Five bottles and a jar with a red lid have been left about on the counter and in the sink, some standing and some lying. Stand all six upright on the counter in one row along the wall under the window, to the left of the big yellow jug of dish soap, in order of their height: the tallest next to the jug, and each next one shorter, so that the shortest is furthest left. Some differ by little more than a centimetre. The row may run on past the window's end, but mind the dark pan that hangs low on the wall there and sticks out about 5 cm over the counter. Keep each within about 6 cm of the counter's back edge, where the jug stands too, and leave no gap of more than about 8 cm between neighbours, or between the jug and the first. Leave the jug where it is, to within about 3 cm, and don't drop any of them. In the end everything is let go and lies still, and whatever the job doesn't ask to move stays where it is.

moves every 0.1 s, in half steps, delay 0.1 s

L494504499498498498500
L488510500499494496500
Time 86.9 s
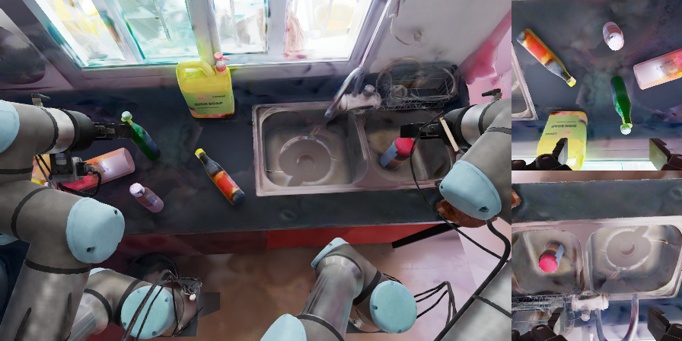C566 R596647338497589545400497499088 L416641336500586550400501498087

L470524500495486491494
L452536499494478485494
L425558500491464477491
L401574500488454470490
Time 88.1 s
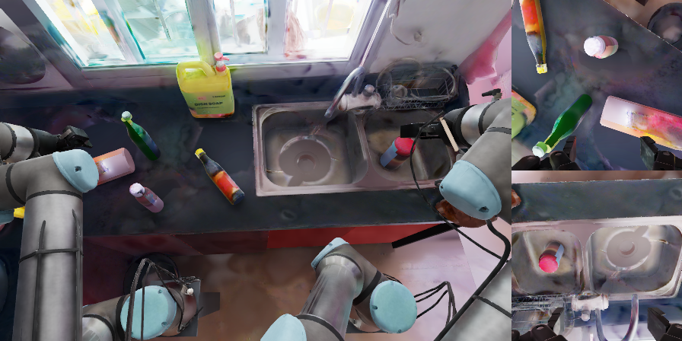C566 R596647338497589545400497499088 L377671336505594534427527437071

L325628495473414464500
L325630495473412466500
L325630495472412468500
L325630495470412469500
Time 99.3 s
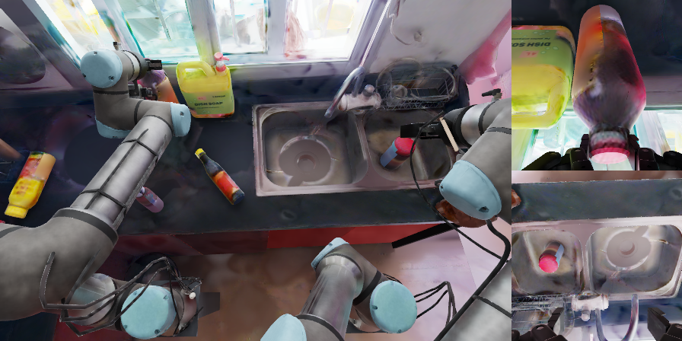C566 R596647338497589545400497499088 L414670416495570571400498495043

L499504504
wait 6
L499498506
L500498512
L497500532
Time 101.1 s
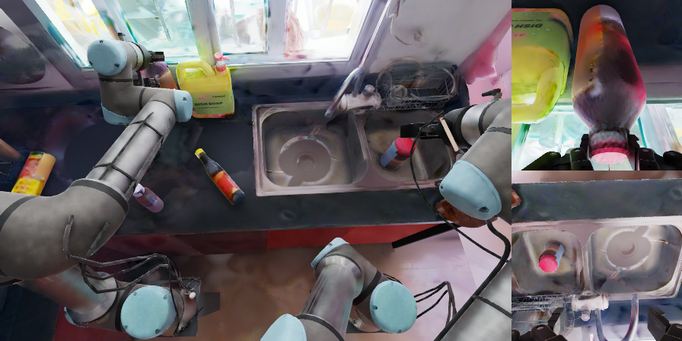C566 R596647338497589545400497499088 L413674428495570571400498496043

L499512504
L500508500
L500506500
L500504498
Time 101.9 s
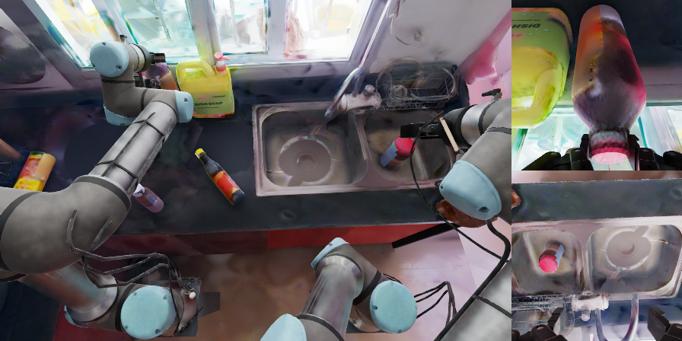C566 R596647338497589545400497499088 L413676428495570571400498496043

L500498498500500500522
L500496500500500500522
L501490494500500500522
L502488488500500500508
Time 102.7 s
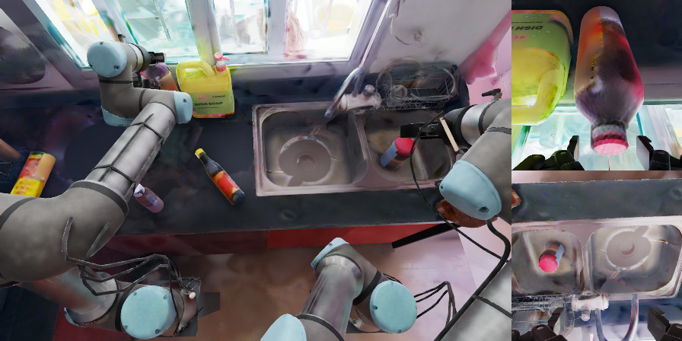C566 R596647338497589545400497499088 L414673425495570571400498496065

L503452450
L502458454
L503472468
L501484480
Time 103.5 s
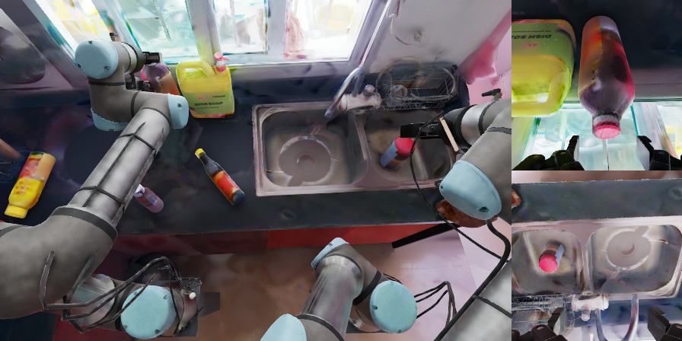C566 R596647338497589545400497499088 L414666418495570571400498496065

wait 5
L495502493
L492502483
L483506451502500502500
L472506423
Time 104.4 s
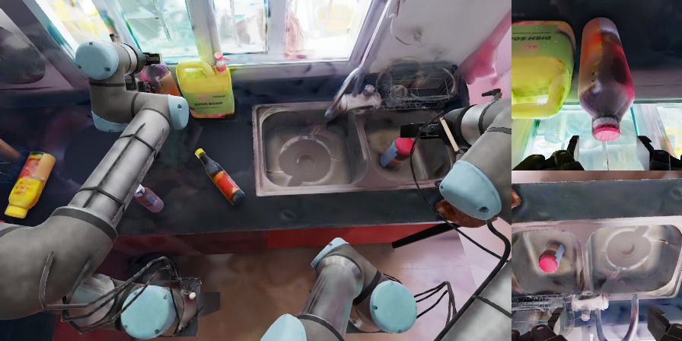C566 R596647338497589545400497499088 L414666417495570571400498496065

L460510381505500505500
L449514349507498505500
L442520322509498505500
L437524303511498506500
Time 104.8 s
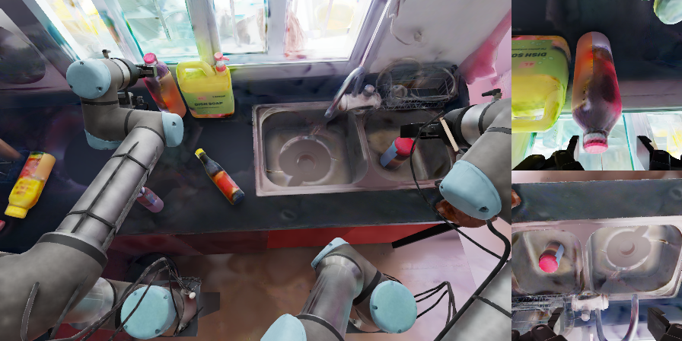C566 R596647338497589545400497499088 L409668402494568573400496495065

L440538298512496502500
L444550298512496500500
L457562322513496496500
L469572346511496492500
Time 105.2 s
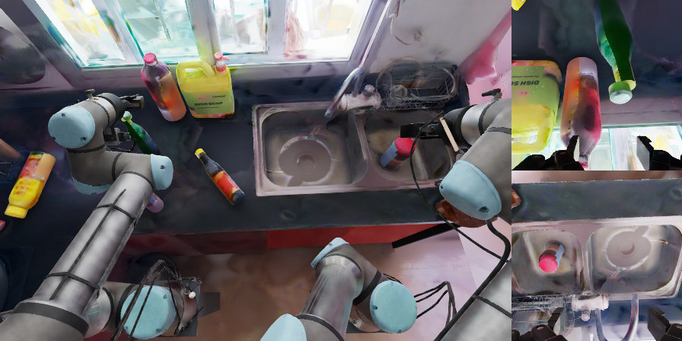C566 R596647338497589545400497499088 L402673379492565576400495493065

L482564384509498491500
L490554416507498491500
L493536447505498495500
L496522469
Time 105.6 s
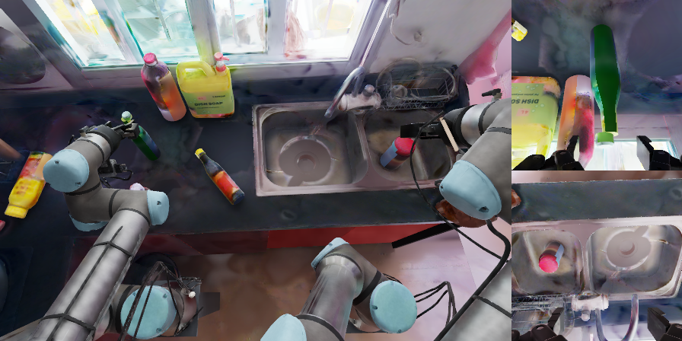C566 R596647338497589545400497499088 L400680365493562578400499492065

L498510484
L499504492
L499500496
hold
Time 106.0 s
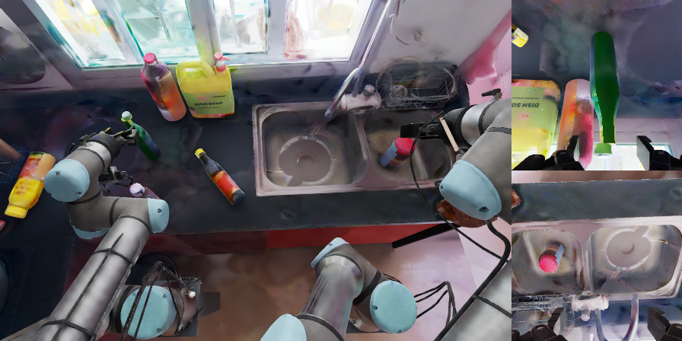C566 R596647338497589545400497499088 L399682363493562578400500492065

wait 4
L499504506
L498510514
L496522532
L495534550
L495546566
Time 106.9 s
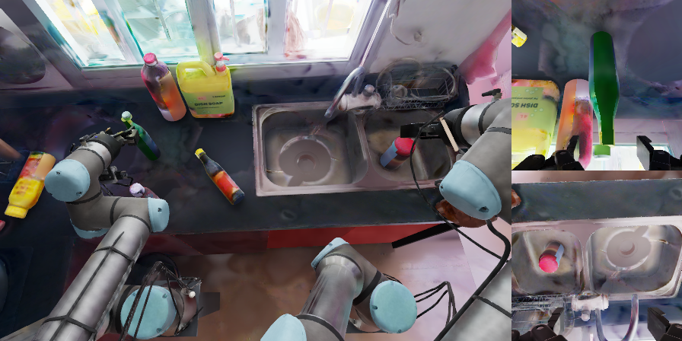C566 R596647338497589545400497499088 L399683365493562578400500492065

L493556576
L494556574
L494552570
L496544556
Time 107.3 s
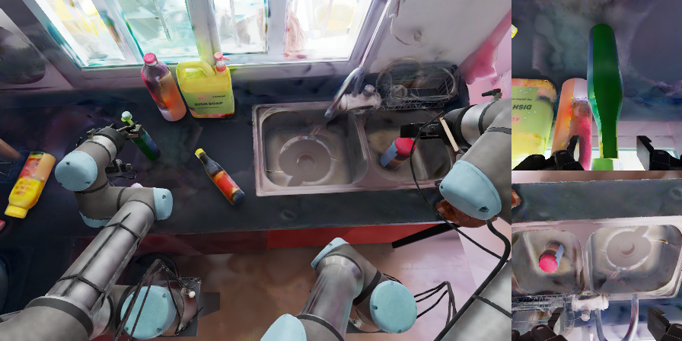C566 R596647338497589545400497499088 L398689374493562578400500492065

L498534546
L500522530500502500460
L499514518500502500460
L501506510500502500460
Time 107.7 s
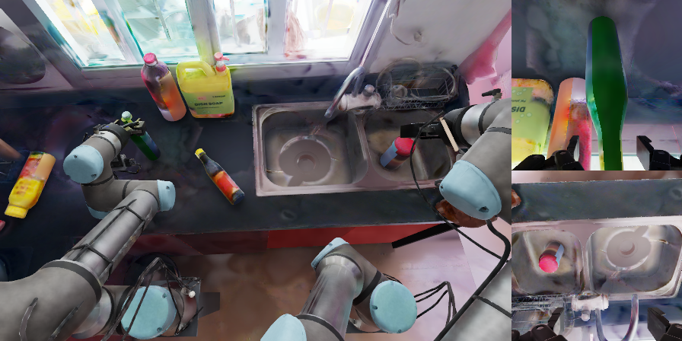C566 R596647338497589545400497499088 L398693379493562578400500492065

L501504506
L501502504500500500460
L502500502500500500460
L502500502500500500463
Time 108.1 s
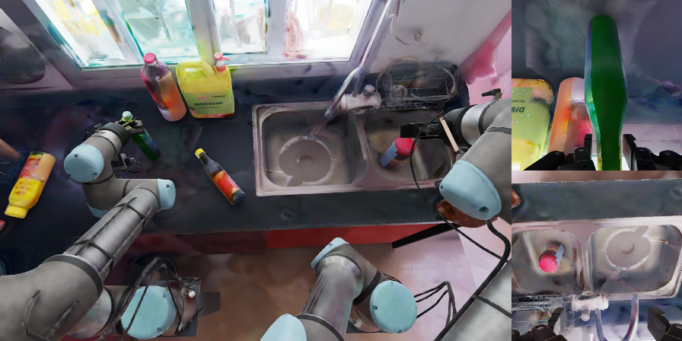C566 R596647338497589545400497499088 L397693379494562579400500492037

L502500500500500500463
L502500500500500500463
L500492500
L500484500
L497466510
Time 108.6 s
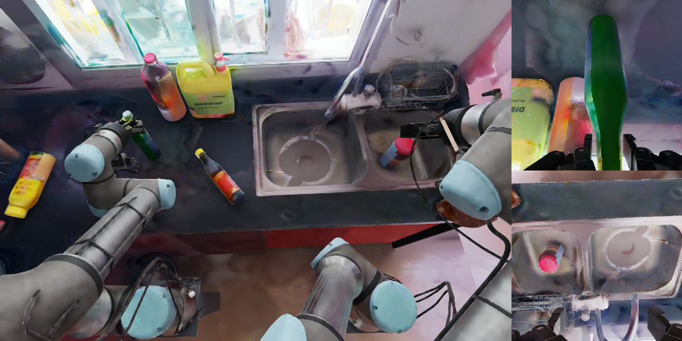C566 R596647338497589545400497499088 L398693379494562578400500492037

L493446519500502500490
L483432550502506500490
L473428575502508500490
L462436614504512501490
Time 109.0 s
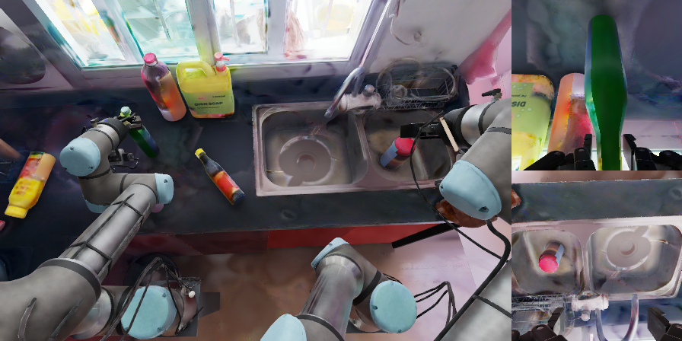C566 R596647338497589545400497499088 L397688383495562578400500493037

L453448645504514503490
L449470658504516503490
L448488664504516503490
L455510645502514500490
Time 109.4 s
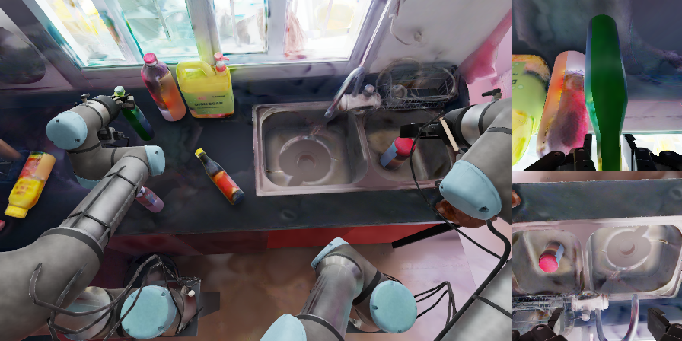C566 R596647338497589545400497499088 L392683400499561579400499499037

L460524626500510500490
L469528593498508498490
L476528567
L484518540
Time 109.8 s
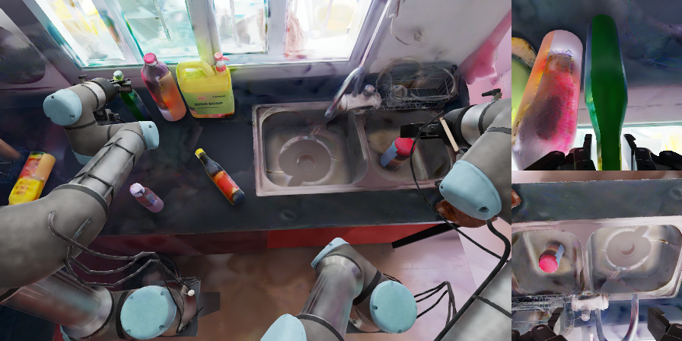C566 R596647338497589545400497499088 L388686414503562579400500504037

L491510523
L494502511
L495498505
L497496504
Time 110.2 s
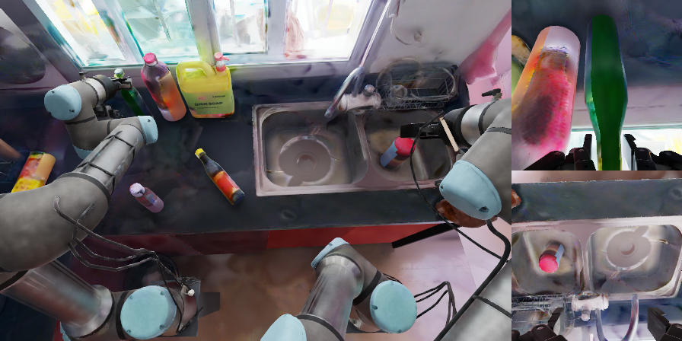C566 R596647338497589545400497499088 L387688417504562578400500505037

L498496502
L498496500
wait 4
L501498506
L502500512
L501502533
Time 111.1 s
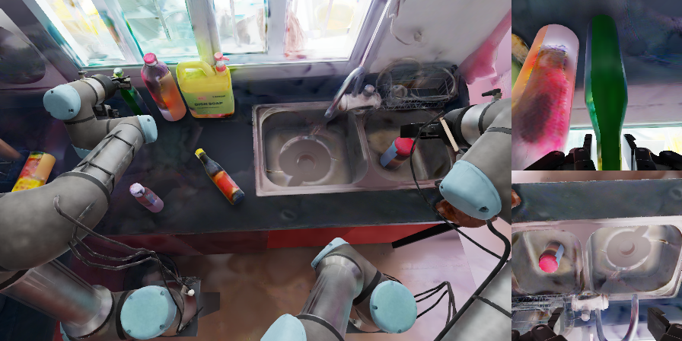C566 R596647338497589545400497499088 L386687417504562579400500505037

L503506551
L503516561
L505524567
L502530555
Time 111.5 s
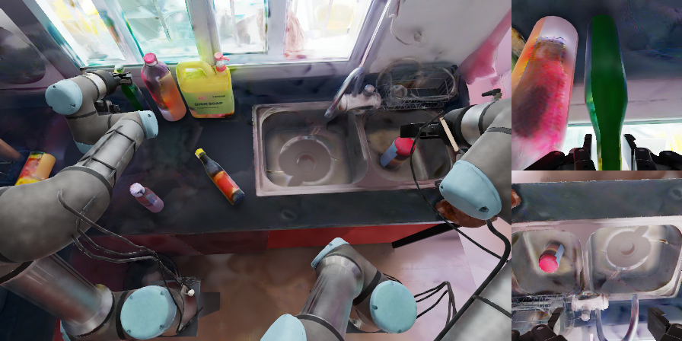C566 R596647338497589545400497499088 L387688423504561579400500505037

L502534541
L502532527
L502528514
L501522508
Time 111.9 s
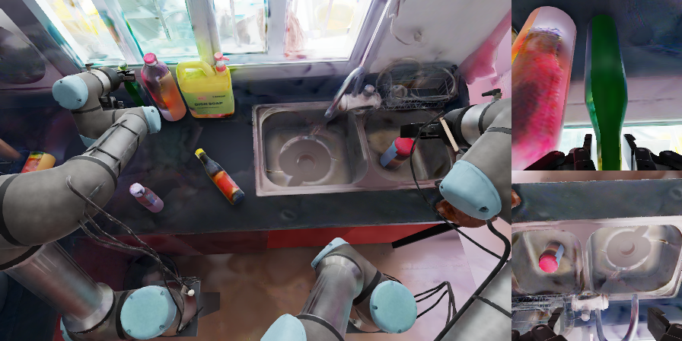C566 R596647338497589545400497499088 L387691428504562579400500505037

L501516504
L502510502
L502508502
L502506502
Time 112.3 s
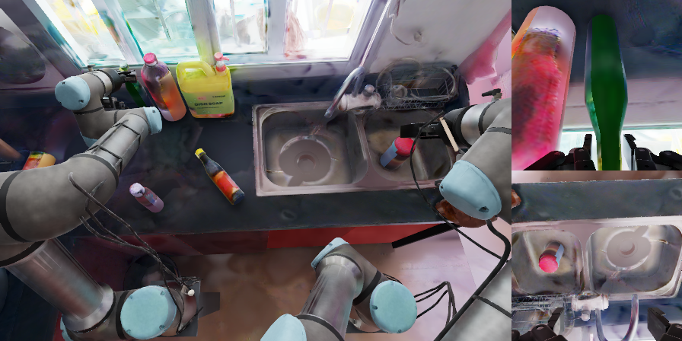C566 R596647338497589545400497499088 L387692428504561579400500505037

L500506500
hold
hold
hold
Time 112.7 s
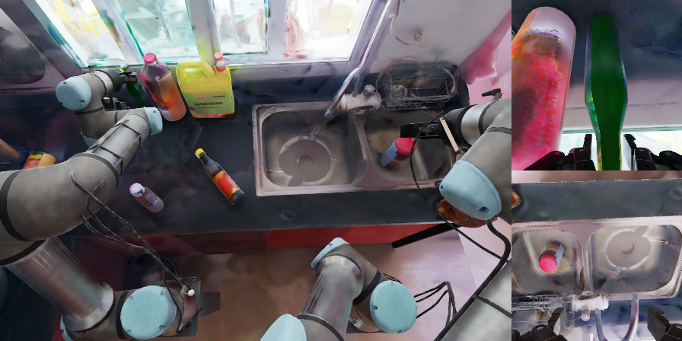C566 R596647338497589545400497499088 L387693428504562579400500505037

hold
hold
L500498500500500500522
L500498498500500500522
L500498498500500500522
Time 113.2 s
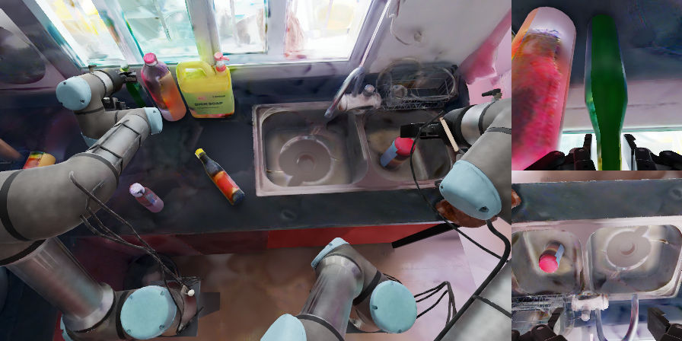C566 R596647338497589545400497499088 L387693428504562579400500505037

L500498498500500500522
L499492492500500500521
L500490486500500500507
L499482476
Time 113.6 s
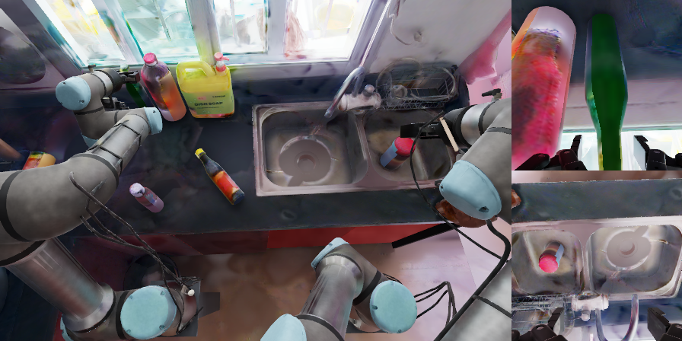C566 R596647338497589545400497499088 L387692428504562579400500505059

L499476465
L497464451
L496456441
L498458443
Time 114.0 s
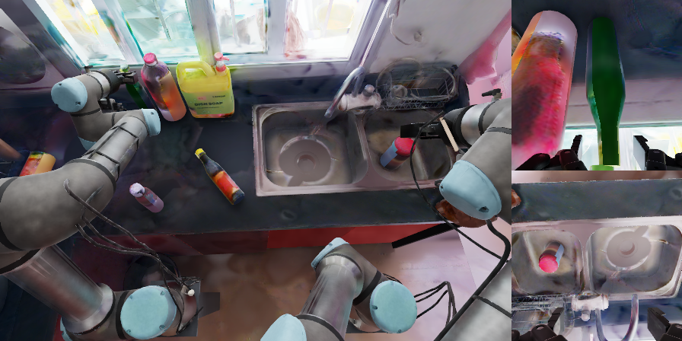C566 R596647338497589545400497499088 L387689423504561579400500504058

L497464449
L499476464
L499486476
L500494486
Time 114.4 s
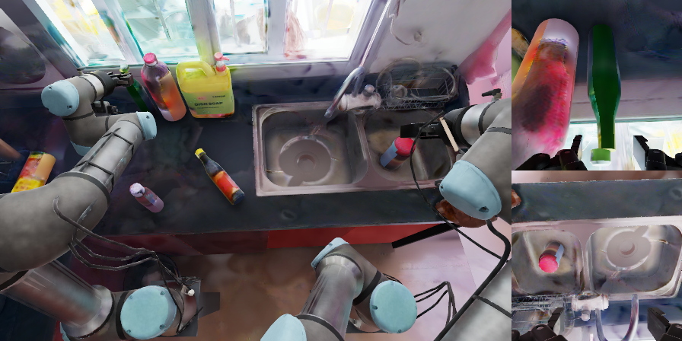C566 R596647338497589545400497499088 L386684418504561579400500504058

L499498494
hold
hold
hold
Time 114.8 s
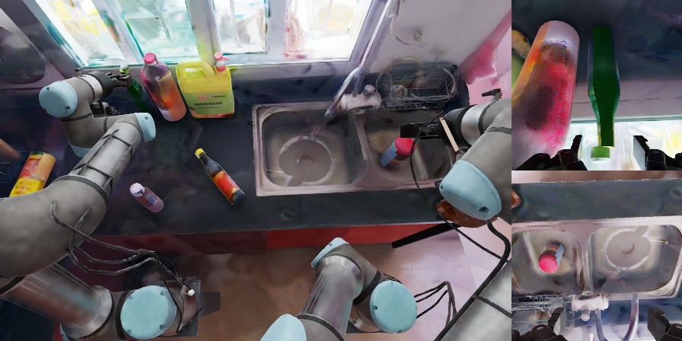C566 R596647338497589545400497499088 L386684417504562579400500505058

hold
L507506493496500497505
L514508484493498495505
L538520461480496487509
L557530439469492479509
L589548412453488473511
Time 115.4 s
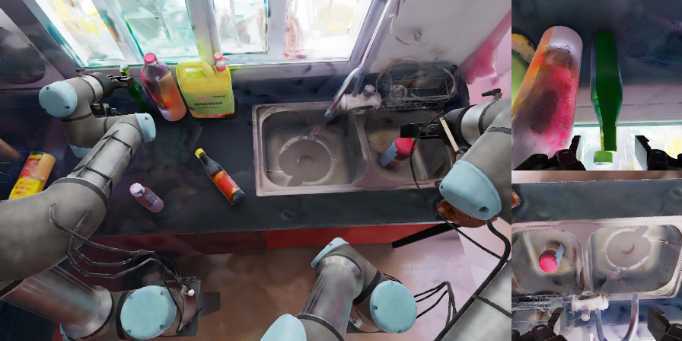C566 R596647338497589545400497499088 L389685414505565575400504504063

L612562391440482465509
L635576376430478464511
L650584366422474463510
L659590361418470464511
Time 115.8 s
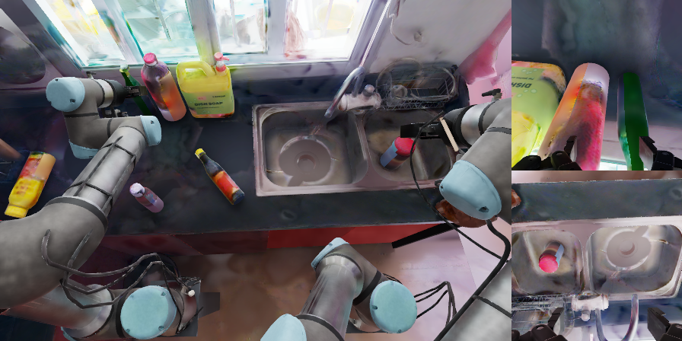C566 R596647338497589545400497499088 L403693401511581557402518494072

L663592360414468468509
L666594358413466470506
L668594358411466473500
L667590360410464477500
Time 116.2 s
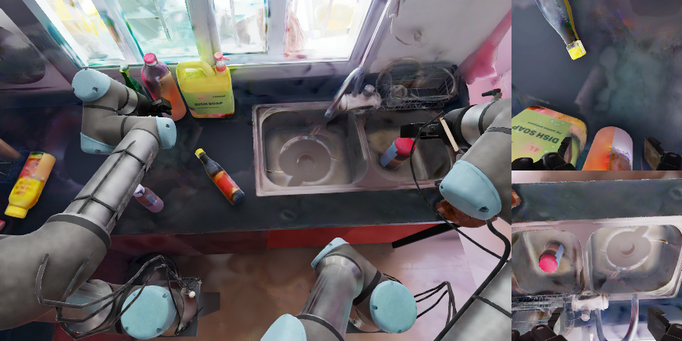C566 R596647338497589545400497499088 L422705384518595527407526473081

L669590362410464481500
L667590364409464485500
L664590366411464489500
L651580378418468492500
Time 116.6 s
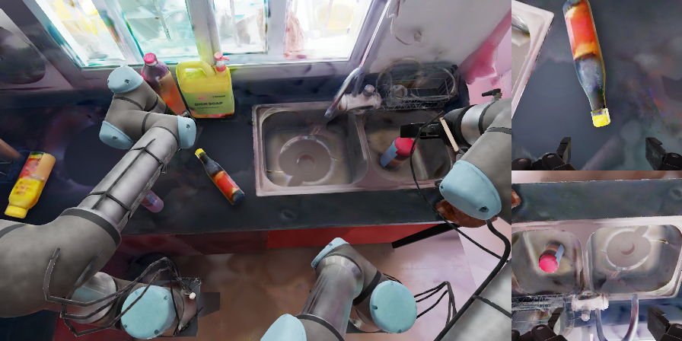C566 R596647338497589545400497499088 L443716368525597494415519451081

L635572390426472496500
L605556416442478498500
L580542437456484498500
L550528461472490500500
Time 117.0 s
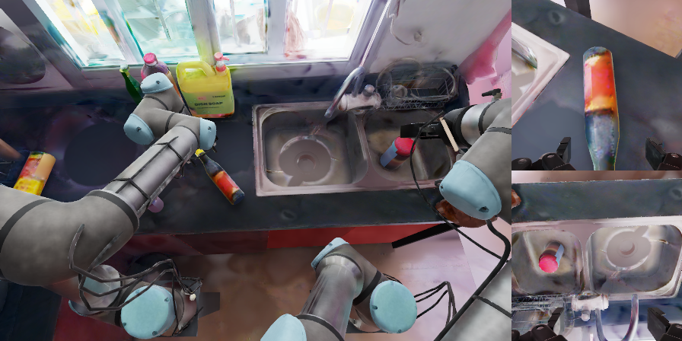C566 R596647338497589545400497499088 L458724355529591469421504439081

L531516478484494500500
L518508488492498501500
L509504495
L504502499
